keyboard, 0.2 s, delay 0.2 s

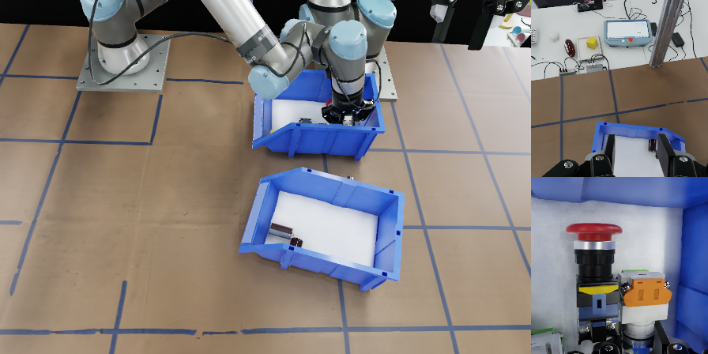R 283 751 604, 27 96 2, 96 -27 5, 28. L 240 247 336, -12 76 -63, -99 -2 17, 41. Camera 805, 6 87 50, 100 -7 0

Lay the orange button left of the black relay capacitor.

R> r35 x28 L> x1
